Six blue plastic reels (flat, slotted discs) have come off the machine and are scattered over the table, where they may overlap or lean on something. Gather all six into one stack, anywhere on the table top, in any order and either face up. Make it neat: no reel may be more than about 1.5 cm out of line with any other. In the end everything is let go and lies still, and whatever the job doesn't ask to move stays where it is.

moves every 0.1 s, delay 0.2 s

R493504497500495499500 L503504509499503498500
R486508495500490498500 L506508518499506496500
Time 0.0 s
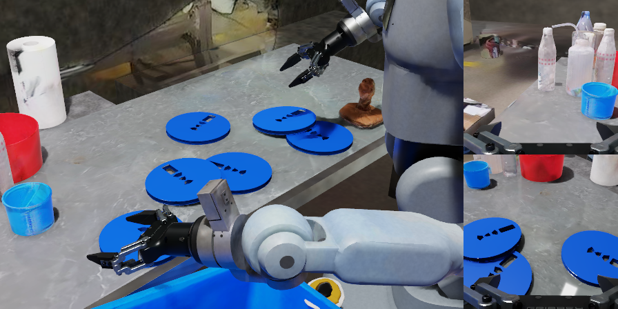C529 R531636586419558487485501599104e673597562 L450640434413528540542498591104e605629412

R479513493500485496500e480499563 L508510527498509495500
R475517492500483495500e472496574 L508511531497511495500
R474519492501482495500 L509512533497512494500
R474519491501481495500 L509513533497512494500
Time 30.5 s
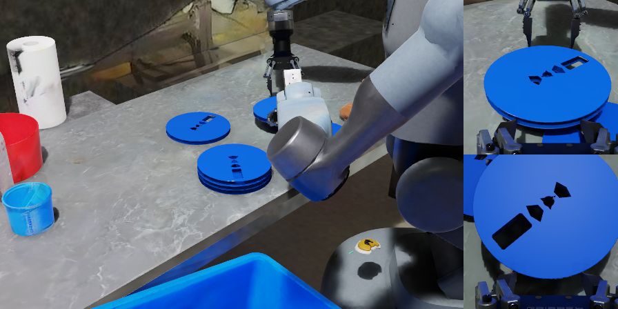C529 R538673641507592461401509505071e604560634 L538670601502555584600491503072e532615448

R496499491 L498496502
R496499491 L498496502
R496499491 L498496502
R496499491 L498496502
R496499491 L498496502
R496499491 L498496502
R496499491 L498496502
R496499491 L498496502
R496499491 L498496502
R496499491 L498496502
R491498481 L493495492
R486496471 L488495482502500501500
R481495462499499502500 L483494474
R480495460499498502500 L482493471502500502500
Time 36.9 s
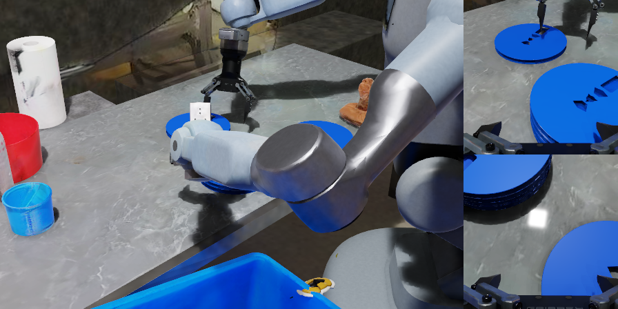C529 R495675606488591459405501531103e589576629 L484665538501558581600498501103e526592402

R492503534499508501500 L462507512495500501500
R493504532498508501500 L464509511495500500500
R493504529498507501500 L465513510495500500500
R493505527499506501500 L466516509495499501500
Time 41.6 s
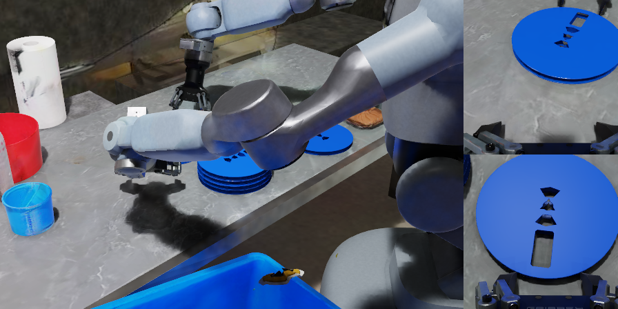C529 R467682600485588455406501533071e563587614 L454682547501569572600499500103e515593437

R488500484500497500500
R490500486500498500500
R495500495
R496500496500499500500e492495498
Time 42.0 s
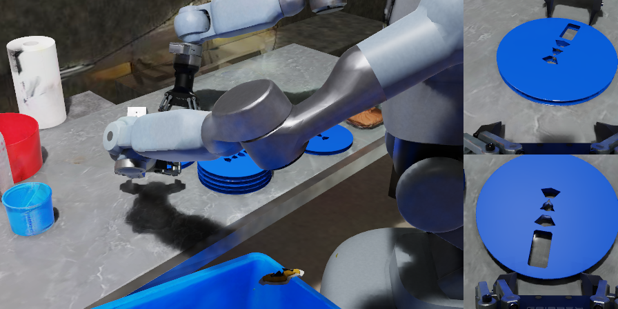C529 R462683594487589455404501529071e557587611 L454682547501569572600499500103e515593437

R495501495e491495497
R494501494501499500500
R495500494
R496500495500499500500
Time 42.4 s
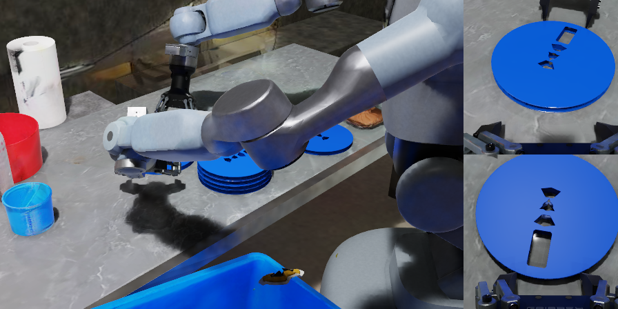C529 R461683592488589455404501528071e555586609 L454682547501569572600499500103e515593437

R496500496
R496500496
R497501497
R499501498
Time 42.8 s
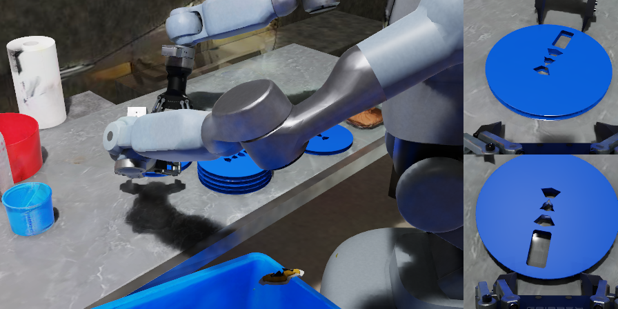C529 R459682590488589455404501527071e553586608 L454682547501569572600499500103e515593437

hold
hold
hold
R500501501 L499502501499500500467
R500502501 L499504502499499500467
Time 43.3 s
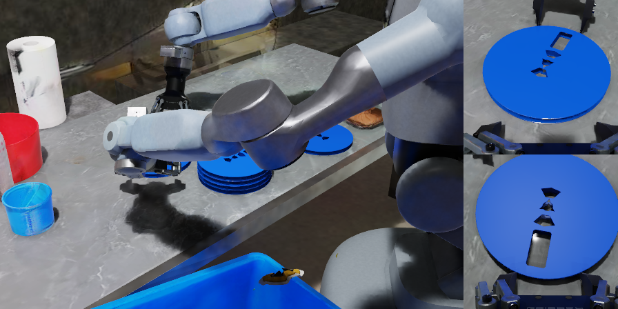C529 R458683590488589455404501527071e552586607 L454682547501569572600499500103e515593437

R500502501 L499503504500499500476
L500502506500500500493
R499501498 L500500506
R499500496 L500498507
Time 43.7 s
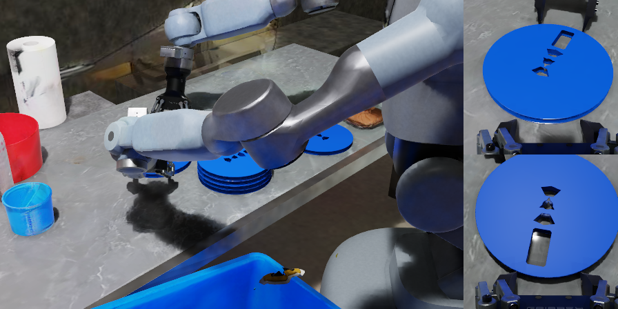C529 R459683590488589455404501527071e552586607 L454683548500570571600499501071e515593438

R499500495 L499497505
R498499494 L500495506
R498498495 L500493506
R499497496 L501492506
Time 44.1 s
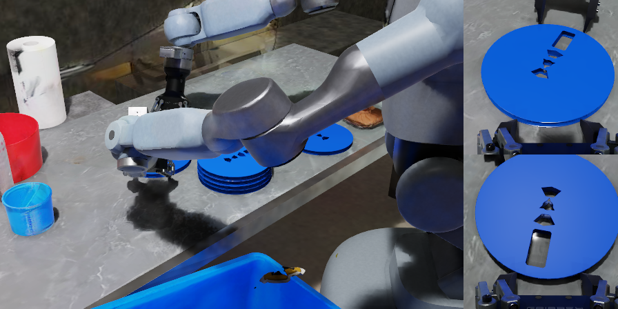C529 R458683589488589456404501527071e552586607 L454683549500571571600498502071e515593439

R499489496e500491505 L501485506
R499481495e502488508 L501478505
R498470495 L500466505
R498463494 L500459505
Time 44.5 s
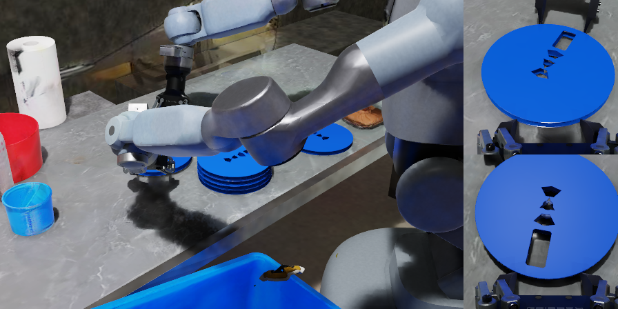C529 R458680590489589456404501528071e553584609 L454680549500571570600498502071e514592438

R497475495 L500471505
R497490494 L500486504
R500498494 L502496504
R500499494 L502497504
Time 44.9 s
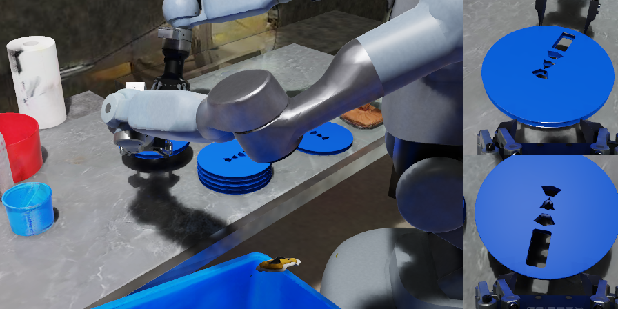C529 R458671590488589457404500528071e555580613 L453670549500571571600499502071e512588433

R500499494 L502497504
R500499494 L502497504
R500499495 L502497504
R500499495 L502498504
R500499495 L502498504
R500499496 L502497504
R500499496 L502497504
R500499496 L502497504
R500499496 L502497504
R500499496 L502498504
R500499496 L502498504
R500500496 L502497504
R500500496 L501497504
R508494492 L511493501
R517489489 L520488498
R526489484 L529488494
R531493482 L534491492
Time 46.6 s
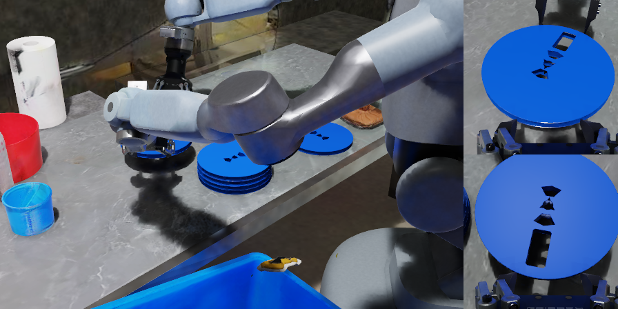C529 R462669589488589457404501528071e559580616 L457669548500571571600499502072e513589429

R530495482 L533493492
R530496483 L533494492
R532497482 L535495492
R535498481 L538496491
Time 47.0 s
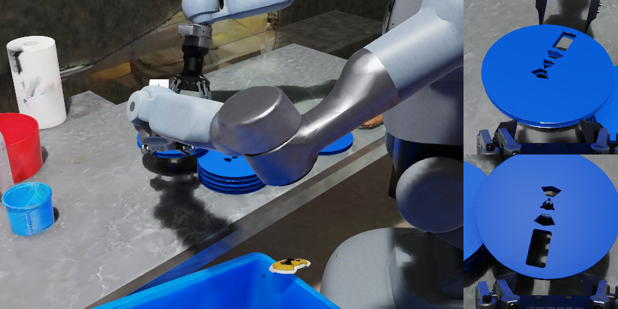C529 R473666584488589457404501528071e571578623 L469667544500571571600499502072e517590418

R522498486 L525497496
R521499486 L524497496
R527499484 L530497493
R536501481 L539499490
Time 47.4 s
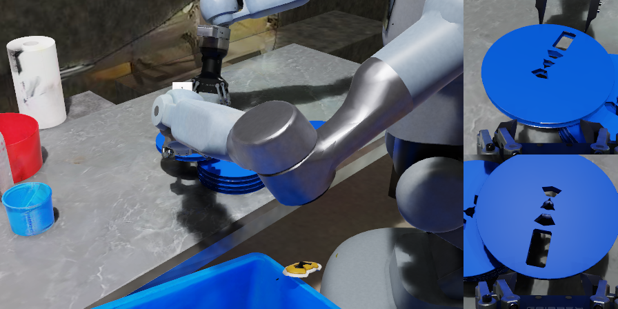C529 R484666581488589457404500528071e581575627 L479666540499571571600499502072e521591409

R522500486 L525498495
R522501486 L525499496
R525501485 L527500494
R529503484 L531502493e508497485
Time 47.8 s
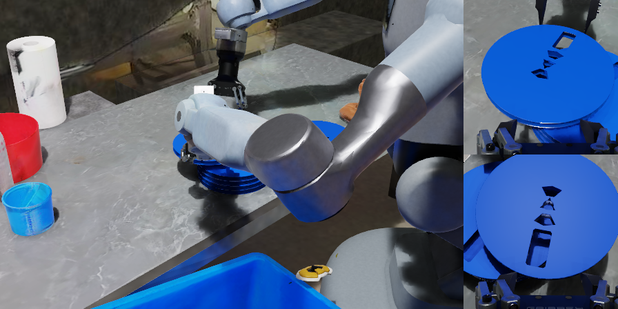C529 R494667577487589457404500528071e589572630 L490667536499571571600499502072e525592402

R519502487 L521501496e503494490
R515503489 L517501498
R512503490 L515500499
R513504490 L515501499
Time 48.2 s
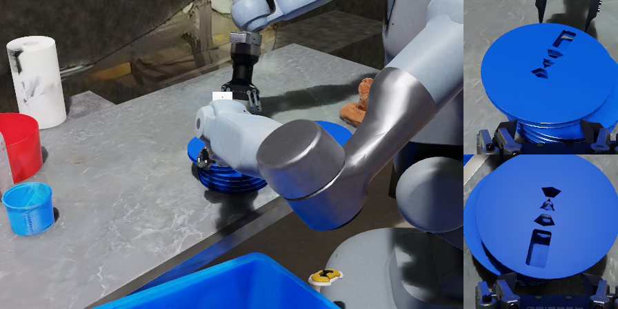C529 R503668574488589457404500528071e594570631 L498669533500571570600499502072e528591398

R511504491 L513502500
R507502493e504504499 L509500502e498494498
R504501495e502505499 L505500501e496492499
R501501497 L502499499
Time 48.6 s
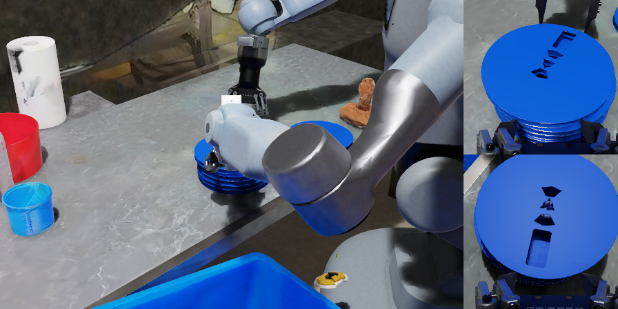C529 R507670572488589457404501528071e596569632 L502671532500571570600498502072e529591396

R500502499 L501501498
R500502501 L501502497
R500503503 L501503496
R500503503 L500504496
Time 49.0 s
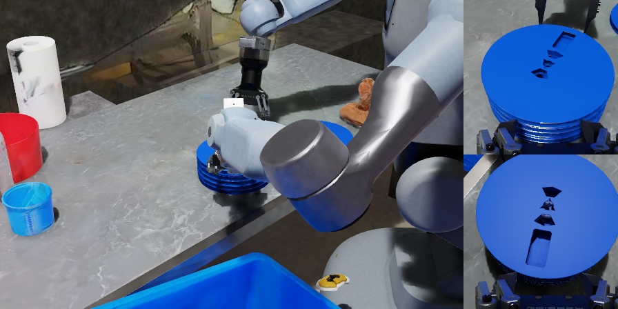C529 R508670572488589456404501527071e597570632 L503671532500570571600499501072e528590396

R500502503 L500504496
R500501503 L499503496e498495499
R500501502 L498503496e497495499
R499501503 L497502497
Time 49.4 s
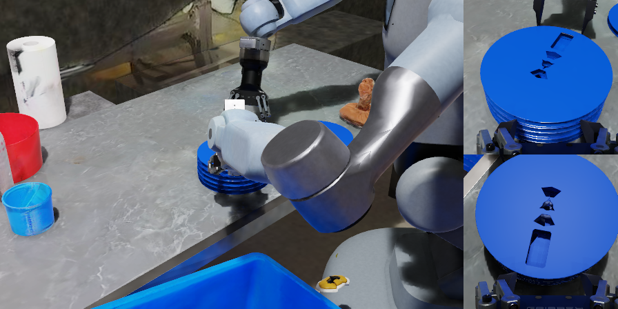C529 R508671572489589455404501527071e597570631 L504671532501570572600498501072e529589396

R499501503 L497502497
R499501503 L497502497
R499501503 L498502497
R499501502 L498501498
R500501502 L498501498
R500501502 L498501498
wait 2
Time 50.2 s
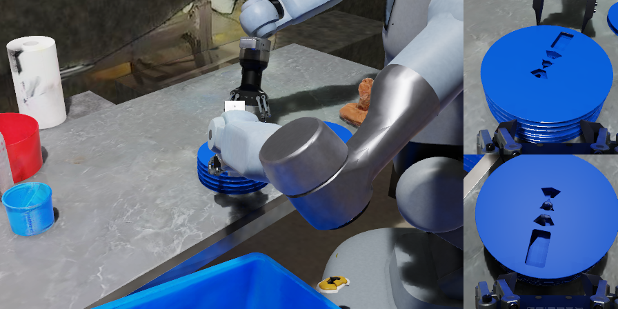C529 R508671572488589455404501527071e597570631 L503671531501570572600499501072e528588396

hold
hold
R510502510501496500533 L503491502500500500532
R520503520502493499533 L505481504501500500532
R526504527502493499524 L512478511501501500523
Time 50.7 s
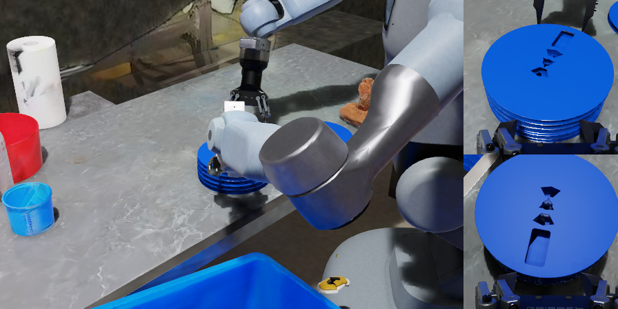C529 R509671573489589455403500524079e598569632 L503671531500570571600498501080e528588395

R526504526502493499507 L516481514501501500507
R527504527502493499500 L520482517502502500500
R526503525502493499500 L524486521502503500500e492498509
R527503527502493499500 L527490523501503500500e490499513
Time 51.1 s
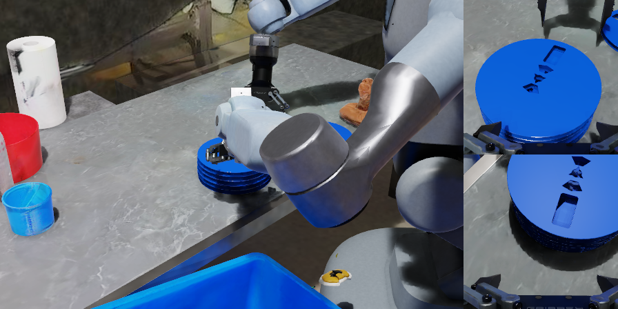C529 R519672584494590457401500513103e603563633 L508664535501570572600499500103e527587396

R527502526502493499500 L529491523501503500500
R518502518502496499500 L520494515
R516502515501496500500 L522498516501502499500
R521502519501494500500 L527500520501502500500e491503517
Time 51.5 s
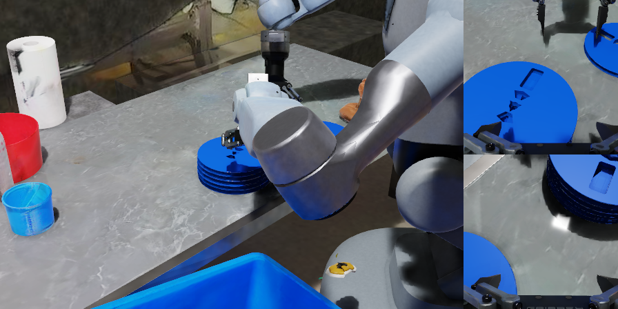C529 R528673594499591460400501505103e607558634 L517660543502568573600499497103e524588401

R525503526502494499500 L535499526502503499500e489503521
R516502516501496499500 L524499516501503500500
R515502514501496500500 L521502516501503500500
R518502517501495500500 L526505520
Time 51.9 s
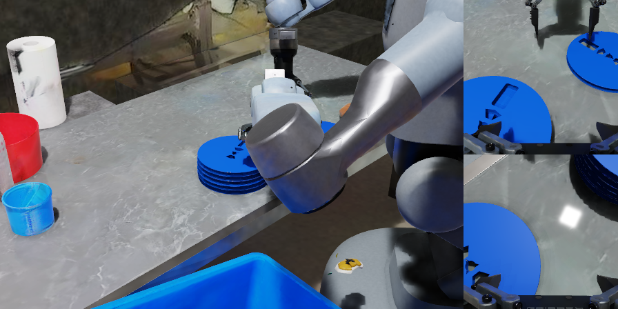C529 R536674602502592461400501497103e610554634 L526660550504567574600499495103e522590407

R522503522502495499500 L533506525501503499500e493508525
R513502514501497500500 L524505515e491498518
R512503512501497500500 L519507514501502500500
R515504514501495500500 L521510518
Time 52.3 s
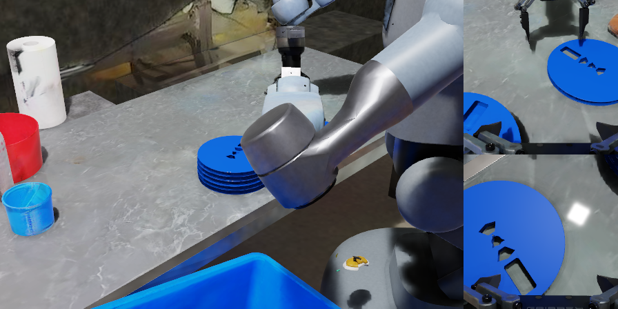C529 R542675608504593463400501490103e612551634 L536662558507566574600498492103e521593414

R518504518502495500500 L532512523501503499500
R511503512 L522509515e495503520
R510504509501498499500 L518513513e496502519
R511506510500497500500 L519517516501502501500
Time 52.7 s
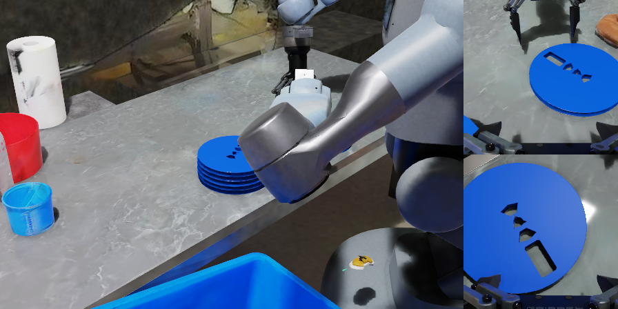C529 R548676614506593465401501484103e614549634 L544666565509565575599498490103e520597422

R512507512500497500500 L527519519501503499500
R510505510 L519515512
R505504506501499500500 L513513509
R504505504 L510514508
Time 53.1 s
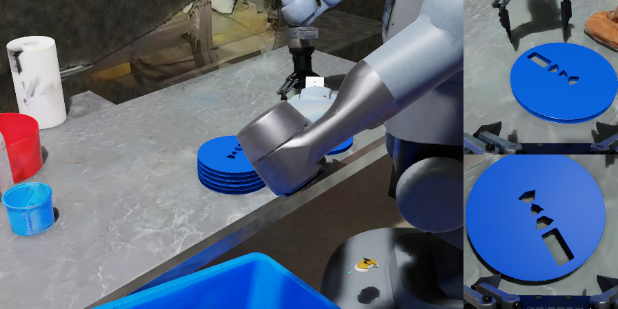C529 R552679617508593465402501480103e614548634 L551672570510565575599499488103e520599429

R503505502 L511515507501501500500
R503505502 L509512506
R502504501500499500500 L508511504
R502503501 L508507505
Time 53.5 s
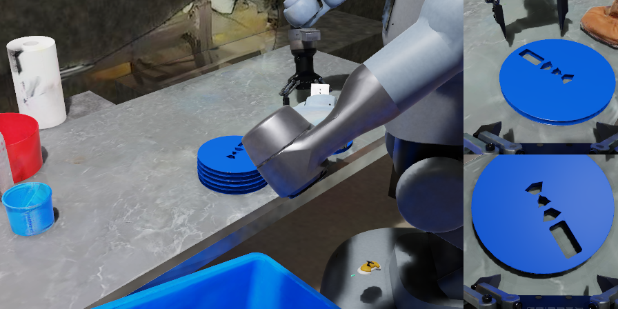C529 R553680619508594466402501480103e614548634 L553678573510564576599499488103e522603432

R501503500 L507506504
R501503500 L506505504
R501502500 L506505503
R501502500 L506504504
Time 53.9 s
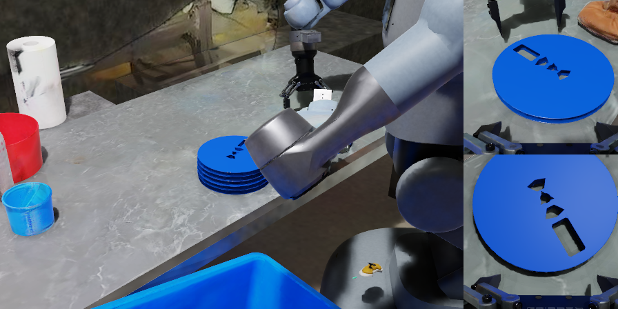C529 R553682619508594466402501479103e614549634 L555680574510564576599499488103e523604434

R501502500 L506504504
L505502503
L503501501
L503500501
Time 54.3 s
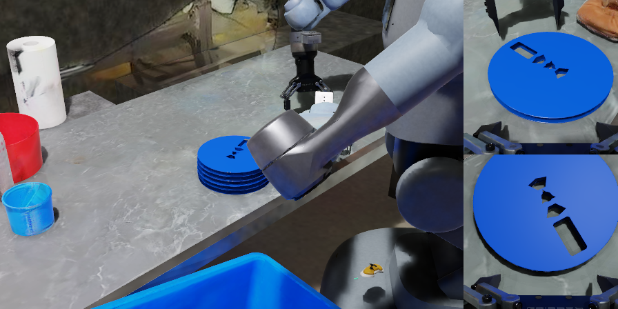C529 R553682620508594466402501479103e613549634 L556682575510564576599499488103e523605435

L503500501
L503500501
L503499501
L502499501
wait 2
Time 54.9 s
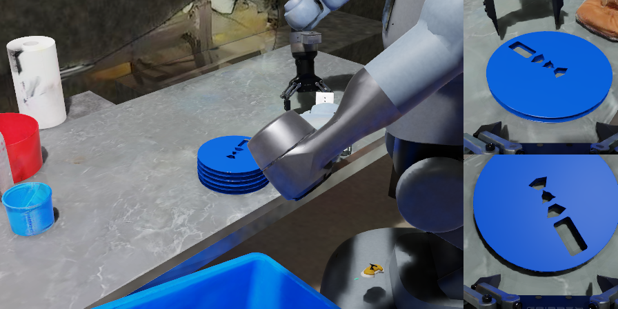C529 R554682619508594466402501479103e613549634 L556682575510564576599499488103e524605436

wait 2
R501502499500499500467 L501502502501501500467
R501504498500499500467 L501503503502502499467
R502503496500500500476 L501504503501501499476
R502501495500500500493 L499503504500500500493
R502500493 L501500506
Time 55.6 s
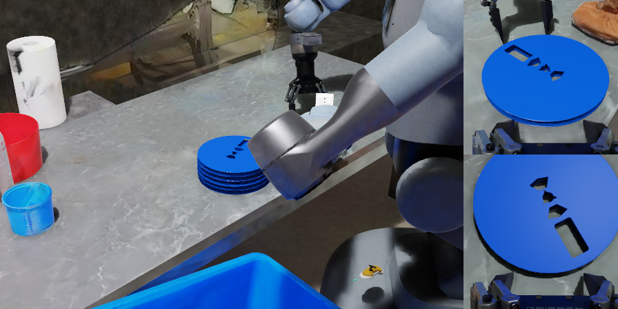C529 R554683619508594466402501478072e613550634 L557683576512563577599498486072e524606436

R502499493 L500499506e507507501
R502499494 L500498505e507508500
R501499492 L500496506
R500498491 L498494504
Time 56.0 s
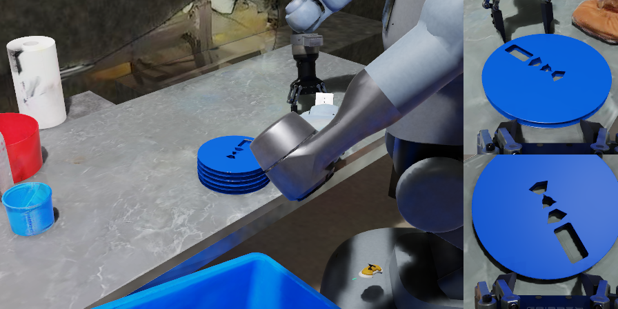C529 R555683618509594467402501478071e614549634 L558683578512563577599498486072e525607437

R500496492 L499493504
R499489492 L498485504
R499482492 L498477504
R497471492 L496466504
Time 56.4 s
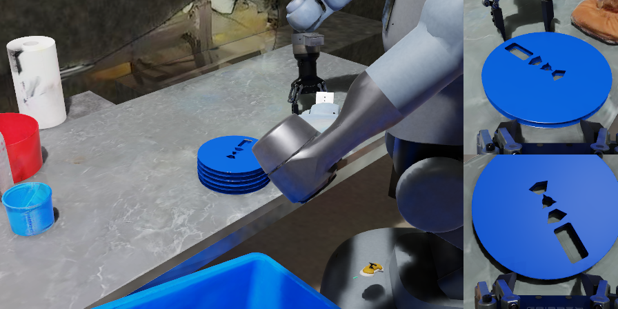C529 R556682618509594468402502478071e615547634 L559682578513564576599498485072e525607437

R497464491 L496459503
R496476491 L496470504
R497492491 L496486504
R498498490 L497496502
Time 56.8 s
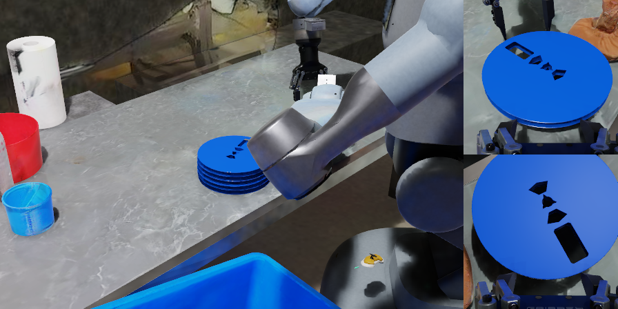C529 R555671619509594468402502478071e618541633 L558670578512563576599498485072e523605436

R498499491 L497496502
R498499491 L497496502
R498499491 L497496502
R498499492 L497496503
R498499492 L497496503
R498499492 L497496503
R498499492 L497496503
R498499492 L497496503
R498499492 L497496503
R498499492 L497496503
R488494484 L487492495
R478489476 L477487487
R470488471 L469486482
R470490471 L469486482
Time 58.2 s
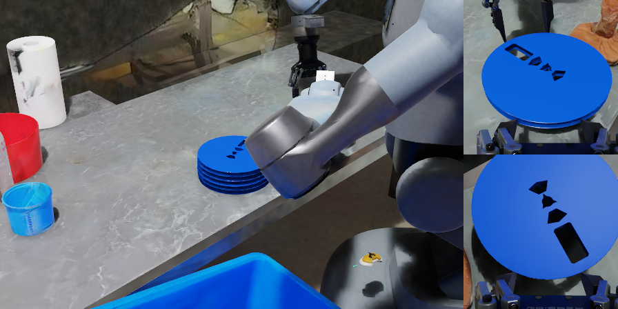C529 R552669615509594468402502479071e617543633 L555669575513564576599498485072e522602432

R469491470 L469487481
R480494479 L480490491e490481489
R481495479 L480491491e491481490
R476495475 L475490485
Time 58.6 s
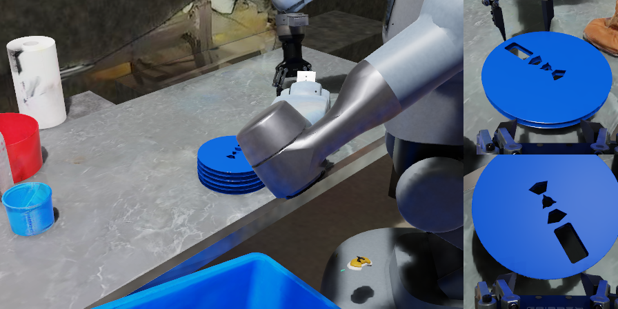C529 R541666607508594468402501478071e613549634 L544666567512564576599497486072e519595423

R468493468 L467491480
R478494477 L477492489
R479496478 L478493489
R475497474 L474492485
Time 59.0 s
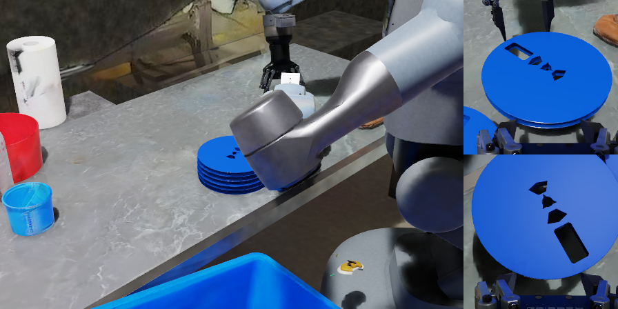C529 R532664600508594468402501478071e608556634 L535665559512564576599498486072e517589416

R468496469 L467493480
R478496478 L477493489
R478497478 L477494489
R475498475 L474493486
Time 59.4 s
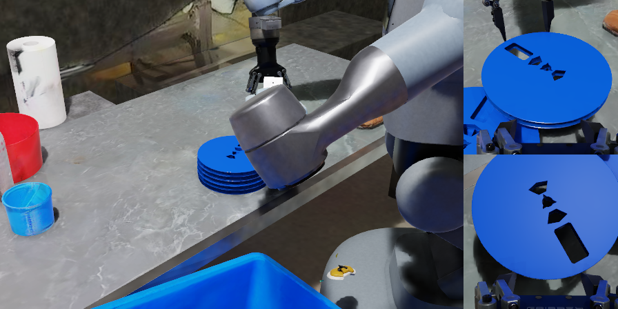C529 R523664592508594468402501478071e601563633 L526664552512564576599497486072e517584410

R469498470 L468495481
R479497478 L478495489
R479499478 L478497489
R475501475 L474497485
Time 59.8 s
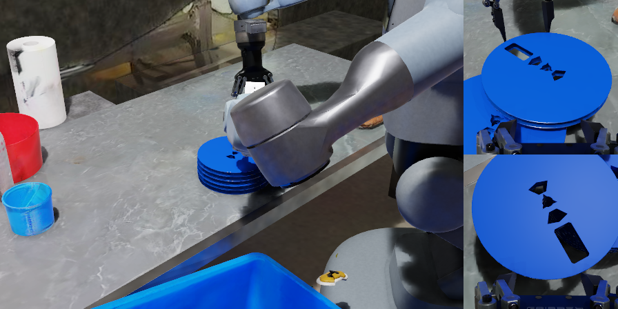C529 R514664585508594468402501478071e593570631 L517664544512564576599498486072e518580404

R471501471 L470498482e506497487
R480500479 L479497489e505501492
R485502483 L483498493
R487504483e481500495 L485500494
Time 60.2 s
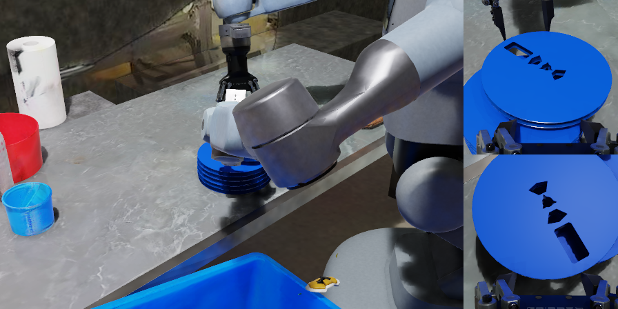C529 R504664577508594467402501478071e584575628 L507665537512564576599498486072e519578401

R487504483e481498496 L485501494
R489503486 L488500496
R491502486 L490499496
R494501488 L493498499
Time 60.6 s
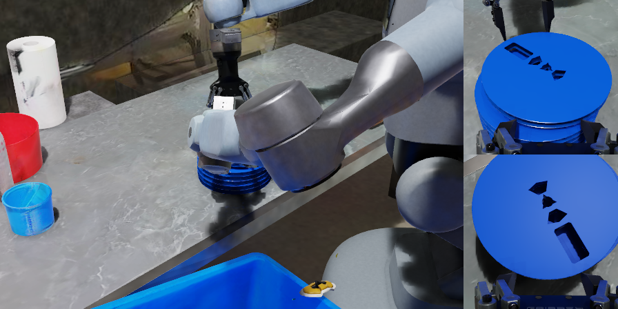C529 R499667574508594468402501478071e579576626 L503667533512564576599498486072e520578399

R497501493 L495498500
R499502497e495492501 L497499500
R499502498e495490502 L498500499
R500501501 L499501498
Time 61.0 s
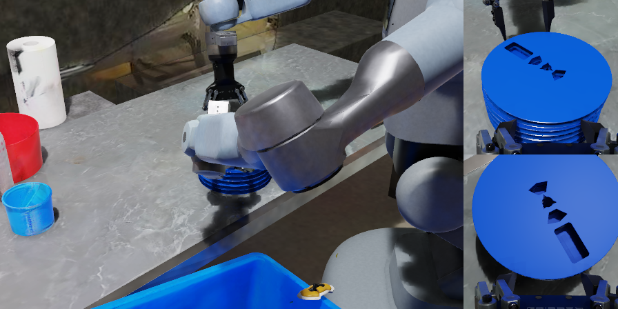C529 R498668572508594467402501478071e576577625 L501667532512564576599498486072e520578399

R499502502 L498503497
R499502502 L499504497
R499501502 L499504496
Re498495501 L500502497
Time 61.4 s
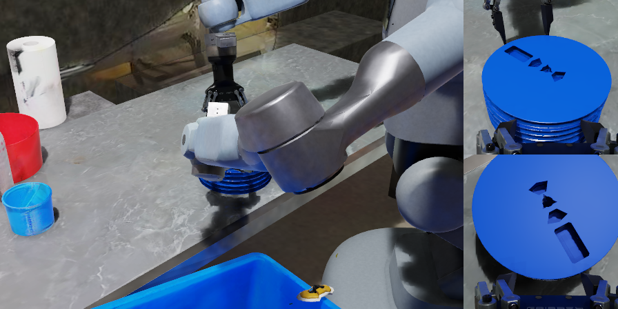C529 R498668572508594466403501477071e575575626 L501667532512562577599499486072e520578399

Re498495501 L499502497
R500500502 L500502498
R500500502 L500502498
R500500502 L500502498
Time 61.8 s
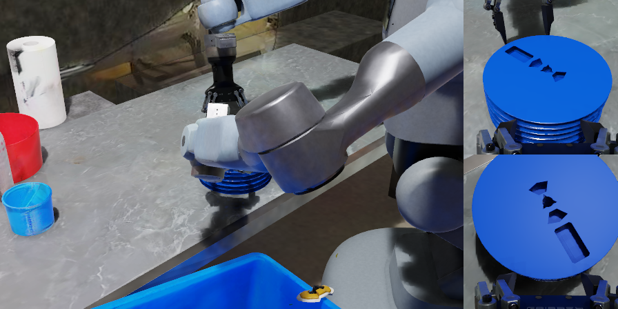C529 R498668572509594466403501477071e575574626 L501668532512562577599499486072e520578399

L500502498
hold
hold
hold
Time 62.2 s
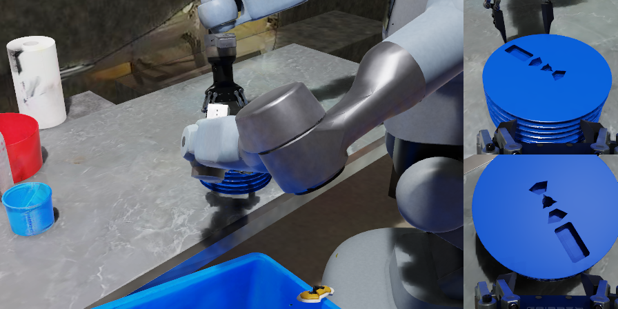C529 R498669572509594466403501478071e575574626 L501668531512563577599499486072e520578399

hold
hold
R499493504500500500532 L499493497500500500532
R498486507500500500532 L499486493500500500532
R496473513500500500523 L498471488500500501523
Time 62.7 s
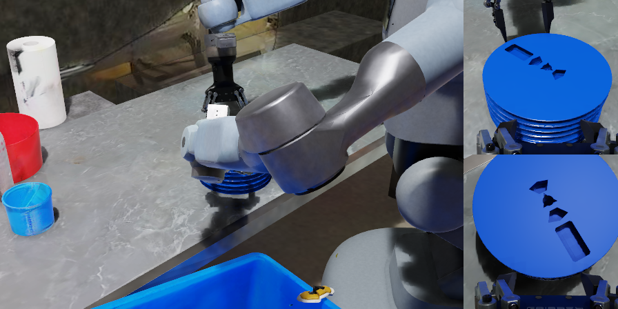C529 R498668573509594466403501478079e575573626 L501668530512563577599498486080e521577397

R495464516500500500507 L497461485501500501507
R493463517 L496459486
R495467514e502481505 L497464487
R497482508e501486503 L499478495e506495490
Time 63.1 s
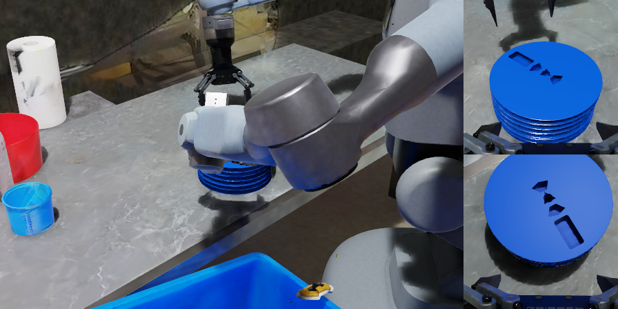C529 R496656579509594467402502478103e576569628 L500656524511563577599498487103e523572391

R499495504 L499491500e503502497
R502502500 L503498502
L502499501
L501498502
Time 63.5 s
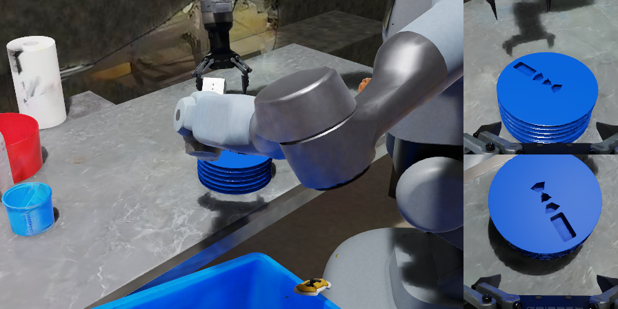C529 R495651581508594467402501478103e576565629 L499651522511563577599499486103e525569388

L500498501
hold
hold
hold
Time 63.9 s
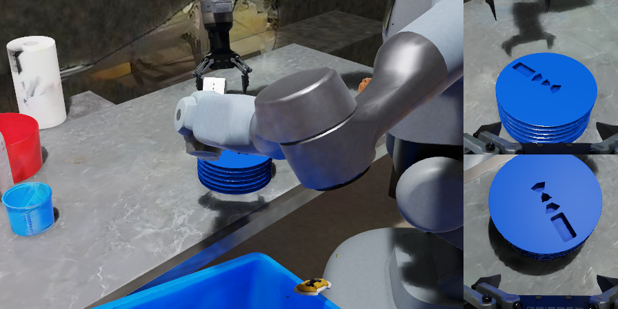C529 R495651581508594467402501478103e576565629 L499651522511562577599499486103e525569388

hold
hold
hold
hold
